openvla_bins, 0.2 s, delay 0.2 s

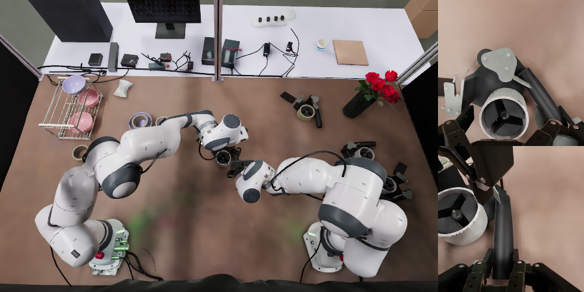R 105 129 1201, -7 -20 98, 100 -8 5, 32. L 42 31 1180, -2 37 93, 88 44 -16, 87. Camera 1182, 1 -38 -92

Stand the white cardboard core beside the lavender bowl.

128 128 128 128 128 128 0 128 128 129 128 127 128 255
